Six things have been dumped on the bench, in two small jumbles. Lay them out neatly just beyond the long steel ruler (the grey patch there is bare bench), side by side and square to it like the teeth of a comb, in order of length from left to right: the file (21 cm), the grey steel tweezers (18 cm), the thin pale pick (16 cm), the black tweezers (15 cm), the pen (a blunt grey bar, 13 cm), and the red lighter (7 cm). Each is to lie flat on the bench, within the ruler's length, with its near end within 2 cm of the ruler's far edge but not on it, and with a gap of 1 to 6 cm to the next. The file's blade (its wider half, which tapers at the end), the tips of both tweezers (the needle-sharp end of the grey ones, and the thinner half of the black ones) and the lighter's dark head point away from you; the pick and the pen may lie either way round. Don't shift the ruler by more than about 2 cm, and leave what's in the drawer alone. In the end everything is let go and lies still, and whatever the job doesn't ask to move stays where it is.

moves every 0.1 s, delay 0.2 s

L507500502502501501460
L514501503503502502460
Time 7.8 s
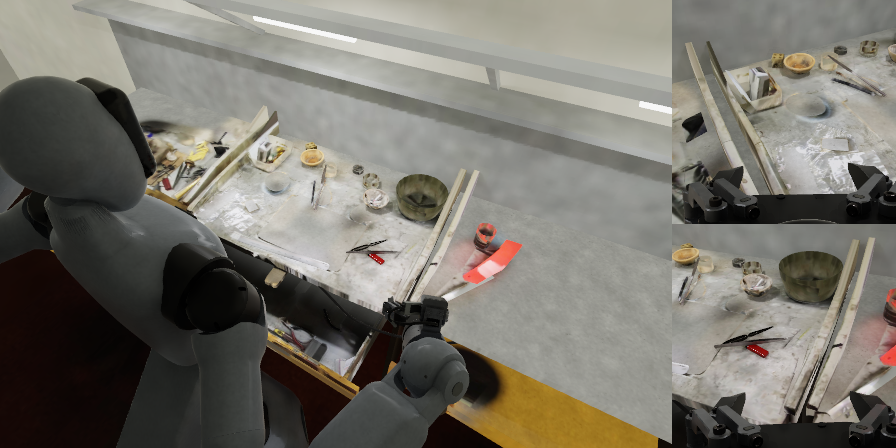C547 R543692371511560579599501486090e470659252 L356688486566557550561499421090e286659363

L532502506507505504460e492484514
L544504510510507505468e489480523
L556510507510509507479
L559512509512509508490
L563511509513511508500
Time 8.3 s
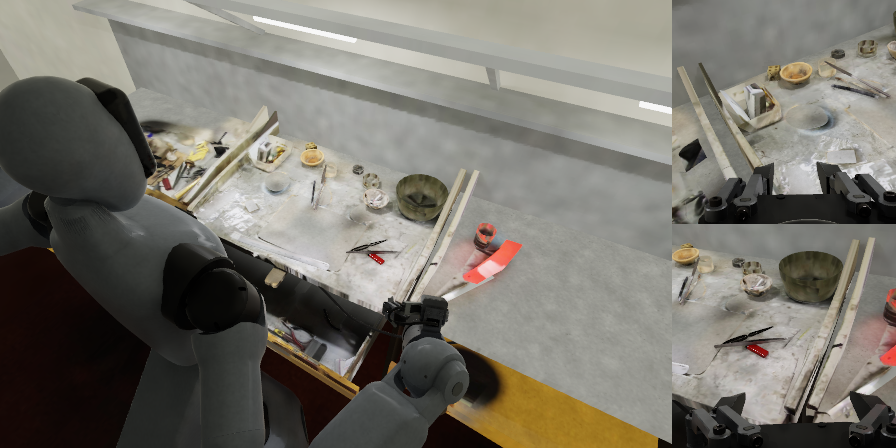C547 R543692371511560579599501486090e470659252 L369689491565555553556513418034e283655370

L561513509513512509500e492483561
L558515509513513511500e496477569
L555518507513514513500
L550517507514514515500
L546517507514515516500
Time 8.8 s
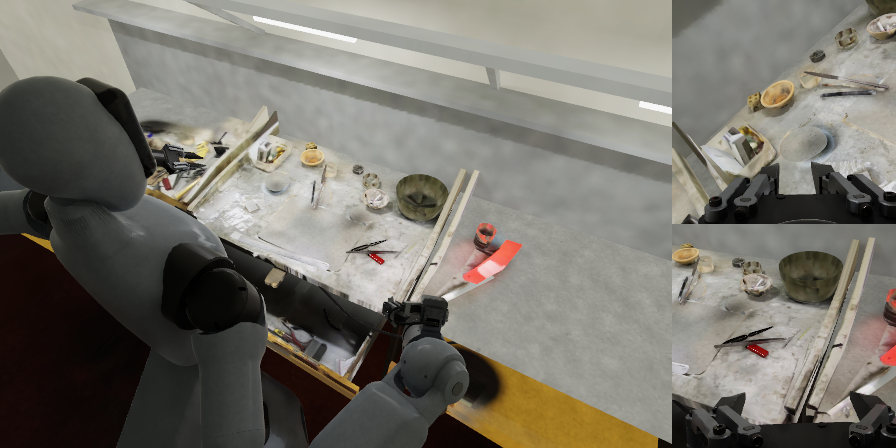C547 R543692371511560579599501486090e470659252 L398695498565553554535543417028e280649399

L541517507514516517500
L537517509515516518500
L534516508514516518500
L533515508514516519500
L532515508513516519500
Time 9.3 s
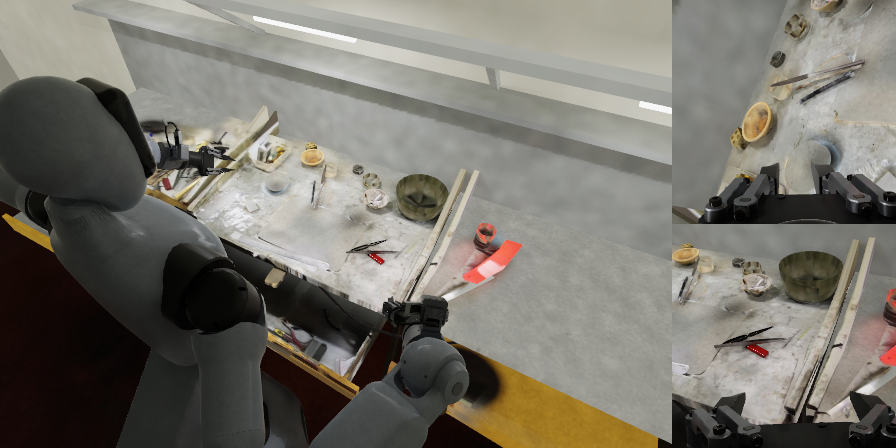C547 R543692371511560579599501486090e470659252 L420703502563558552495570428028e290640432

L532515507512517519500
L532515509511517519500
L533514510511517520500
L535515511509518520500
L536516511508518520500
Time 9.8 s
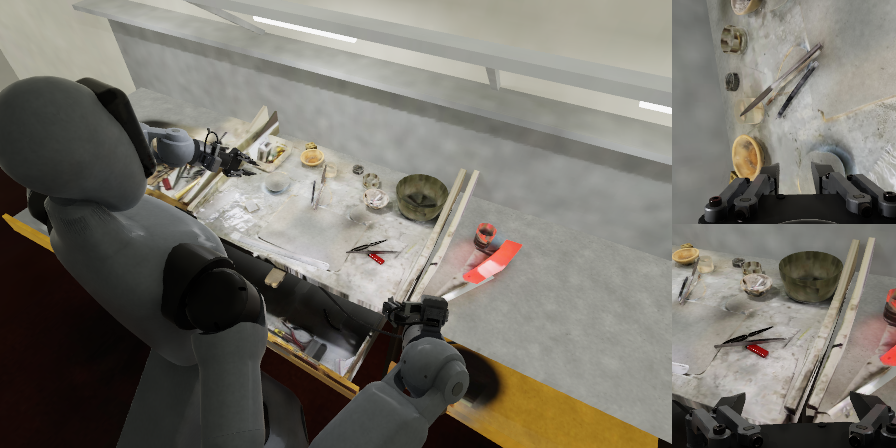C547 R543692371511560579599501486090e470659252 L437710505557568547450574454028e310632456

L536516514506517521500
L538518513504517521500
L541517517503516520500
L540519517501515521500
L540520516499515521500
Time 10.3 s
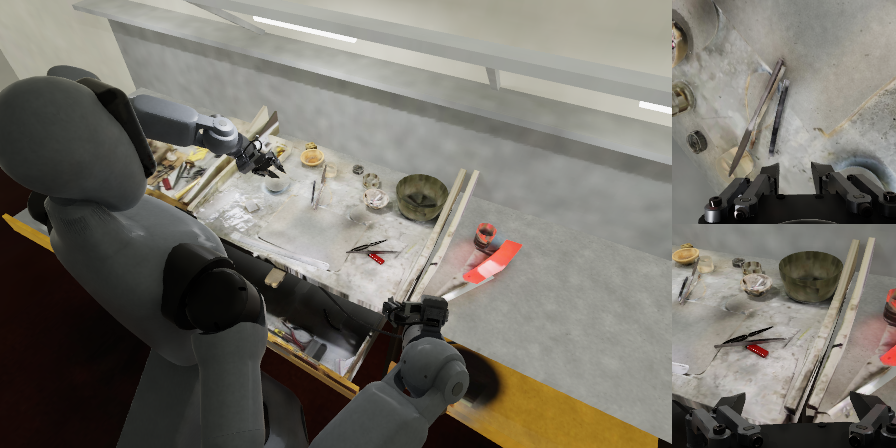C547 R543692371511560579599501486090e470659252 L456719509543582537416551484028e341622471

L540521517497514521500
L538520518496513521500
L537518518496512520500
L528514516496509515500
L521511514497506511500e550529487
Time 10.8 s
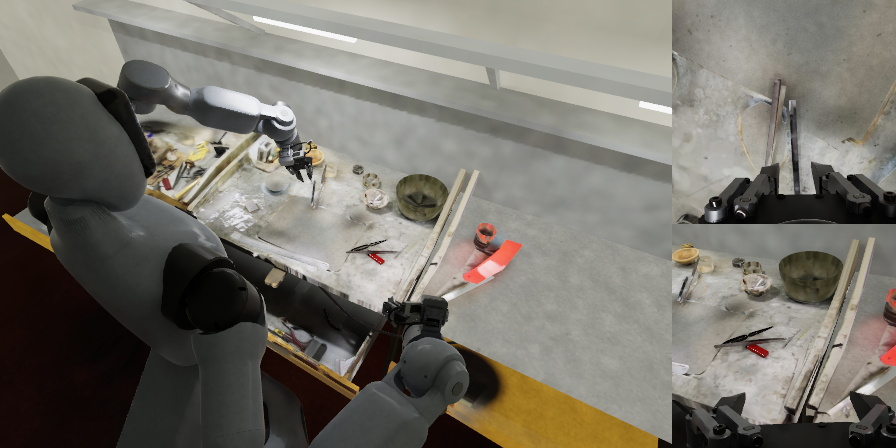C547 R543692371511560579599501486090e470659252 L476730513517596523402515510028e382621474

L511507512498503507500e530524491
L510504505498502503500
L504501504
L502500502
hold
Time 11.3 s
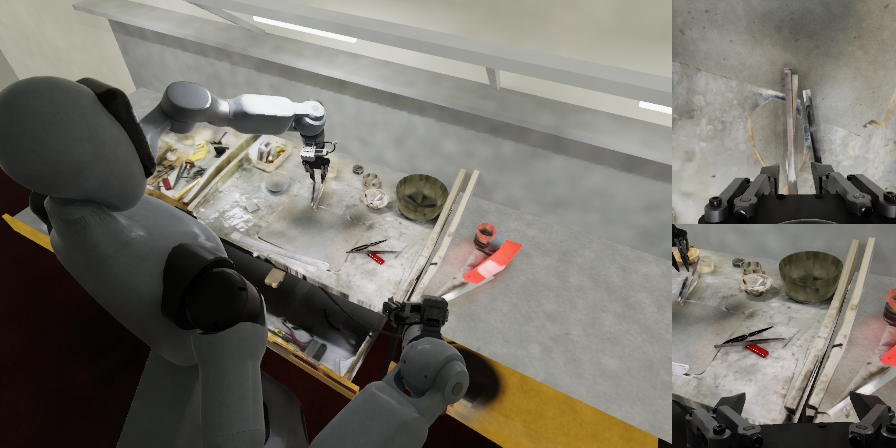C547 R543692371511560579599501486090e470659252 L484734517504598517402501519028e403631469

hold
hold
L501506500500500500492
L502511502500499500492
L502517503500499500494
L501520505
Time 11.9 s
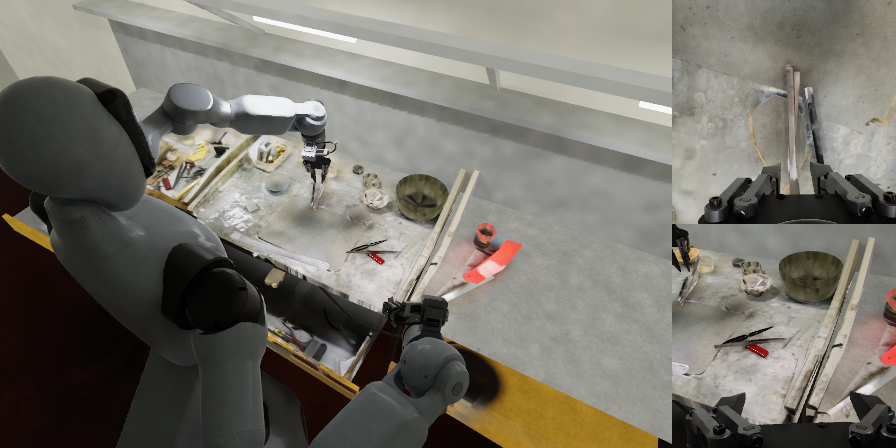C547 R543692371511560579599501486090e470659252 L484736518504599517402501519024e404632469

L499518504
L499514503e501516500
L500510503e500514500
L501508500
L500505503
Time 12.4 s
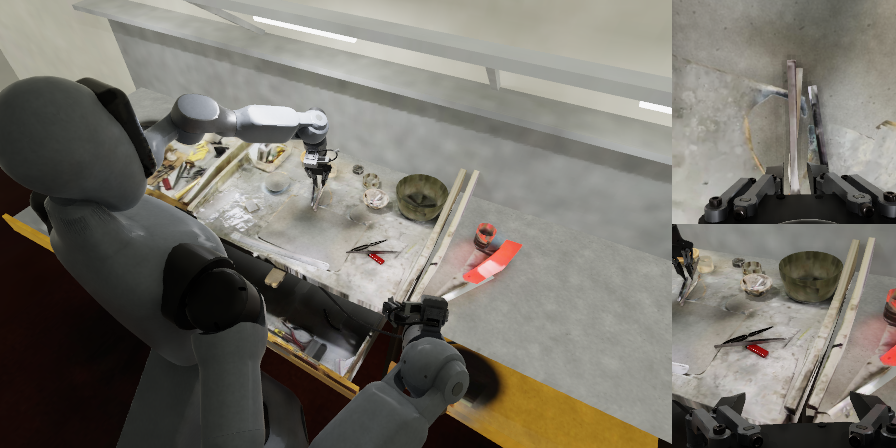C547 R543692371511560579599501486090e470659252 L485744519503598517402500519021e406639468

L501503501
L501502500
hold
hold
hold
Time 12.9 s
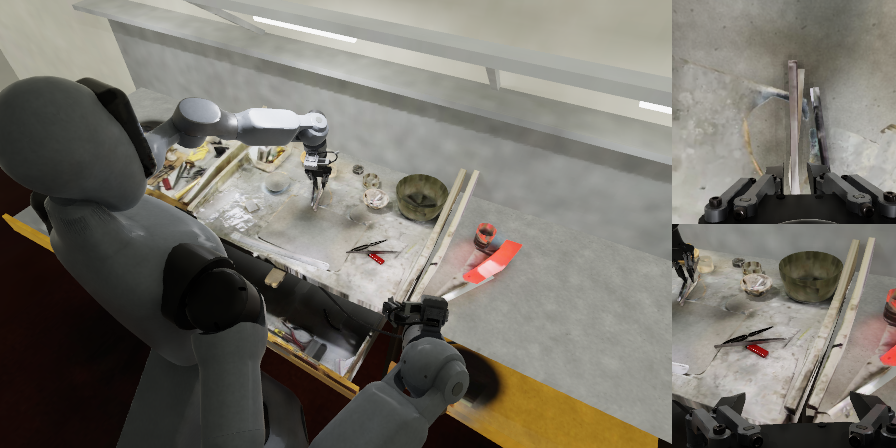C547 R543692371511560579599501486090e470659252 L485746520504599517402501518021e407641467

hold
L500500501500500500479
L500500501500500500479
L500500500500500500488
L500501500500501500491
L500501500500501500491
L499501500500500500491
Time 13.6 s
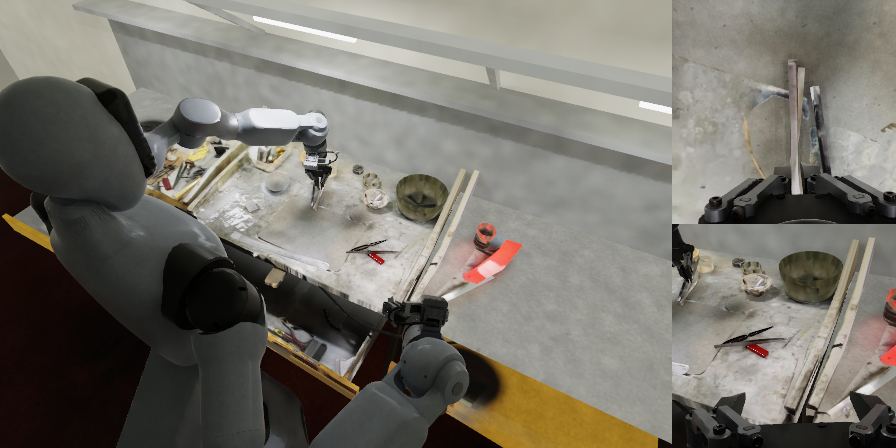C547 R543692371511560579599501486090e470659252 L485746520504598517402501518009e407641467

L499495500
L499489500
L499478502
L500470503
L501474502e492493504
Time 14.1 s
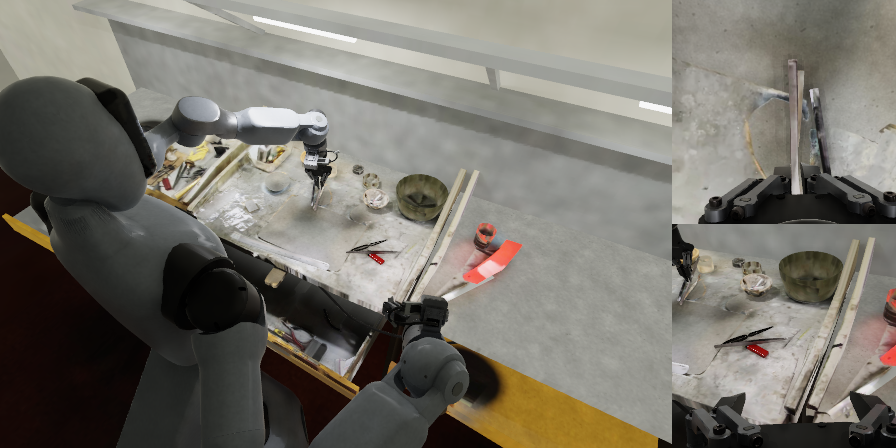C547 R543692371511560579599501486090e470659252 L485743519503599517402500519009e406640468

L501482501e493498503
L501493499
L500497500
L500498502
L500498502
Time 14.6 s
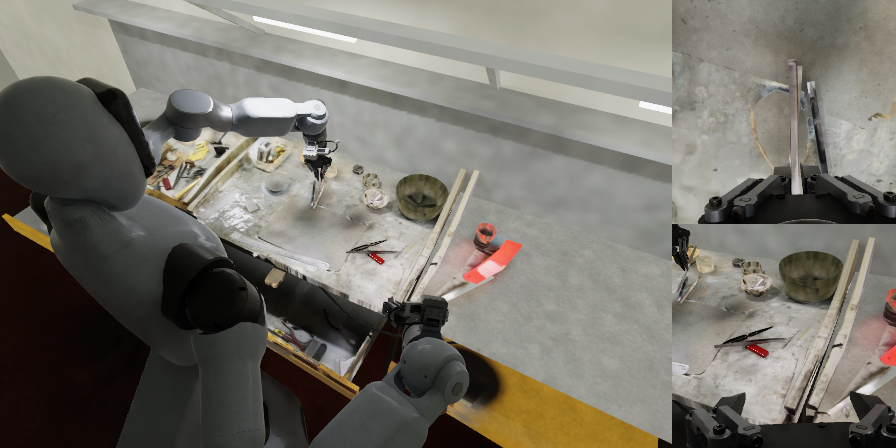C547 R543692371511560579599501486090e470659252 L485735519504599517402501519009e404637469

L500498502
L500498501
L500498501
L500499502
L499499501
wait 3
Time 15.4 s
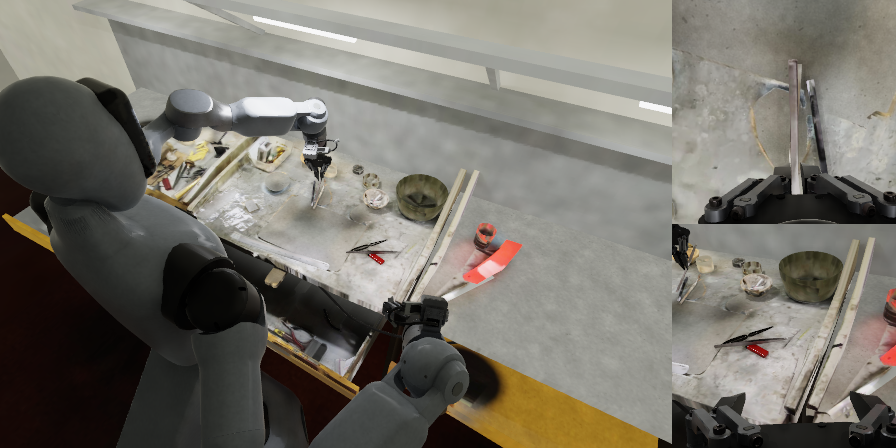C547 R543692371511560579599501486090e470659252 L485735520504599517402501519009e403636469

hold
L494498497
L489495492499501501491
L474495481496504501491
L464495471494506501491
L452498465493507501491
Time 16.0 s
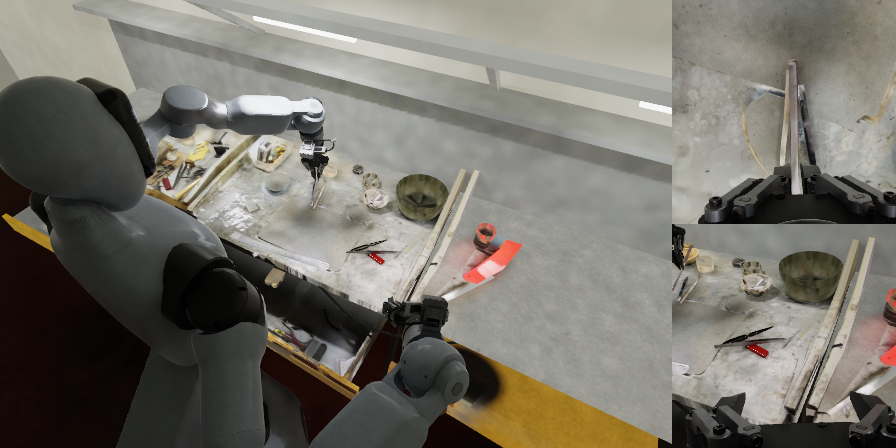C547 R543692371511560579599501486090e470659252 L481733518503599516402500520009e398634471

L451499459493508502491
L448503457493508502491
L448504457493508502491
L451514461493507502491
L456523464494507503491
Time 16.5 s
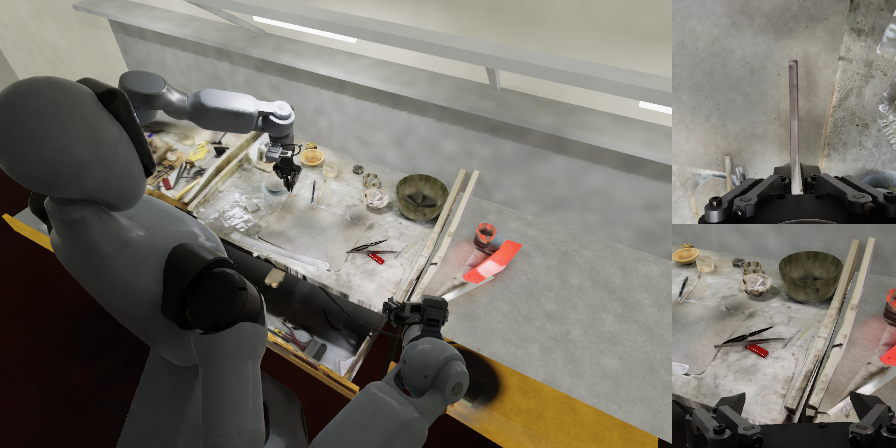C547 R543692371511560579599501486090e470659252 L457733501502600504405501530009e374628476

L468529473495505502491
L479530481496503501491
L489525490
L495520494
L499514497
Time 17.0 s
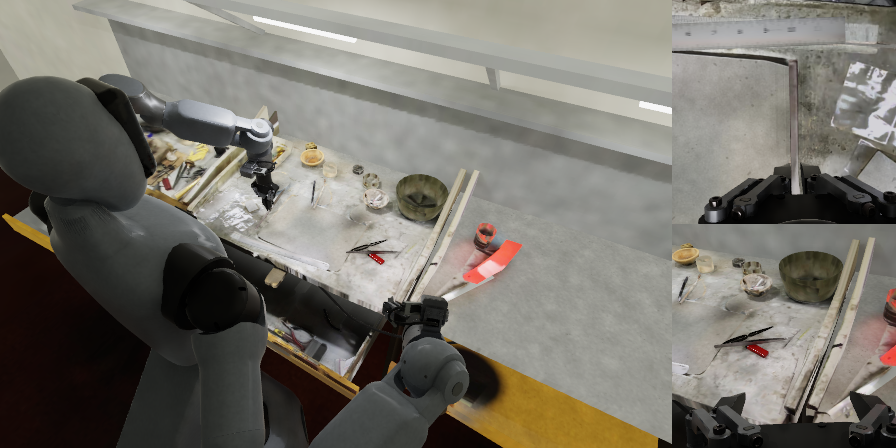C547 R543692371511560579599501486090e470659252 L441743489500600497407501538009e360631477

L499512498
L500509498
L500507498
L501504498
L500502498
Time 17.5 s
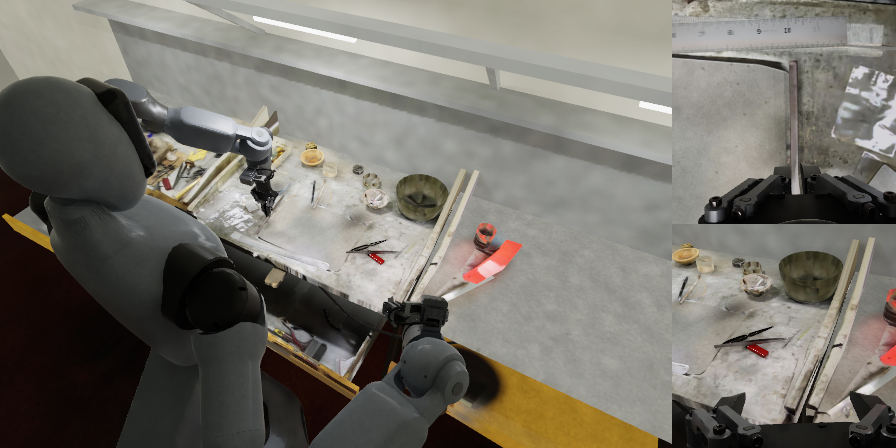C547 R543692371511560579599501486090e470659252 L440749488499600496407501538009e360634477

L500502499
L500502499
hold
hold
hold
hold
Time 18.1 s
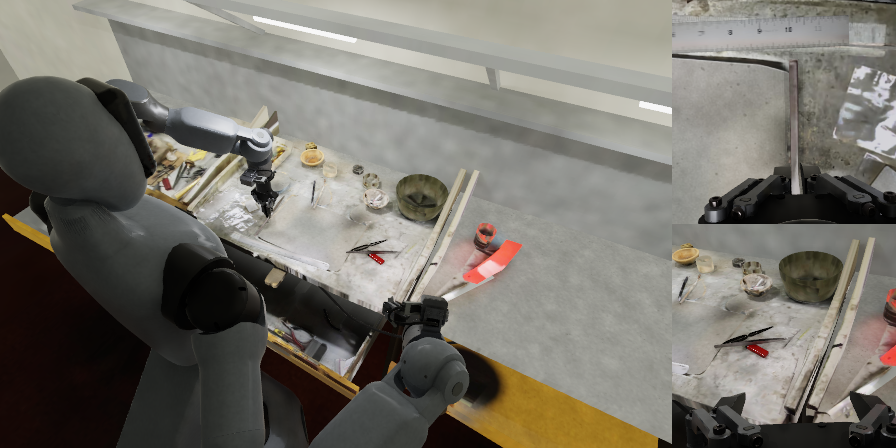C547 R543692371511560579599501486090e470659252 L440750488499600496407501538009e361634477

L500499500500500500522
L500497500500500500522
L500497500500500500518
L500497500
L500492500
L500486500
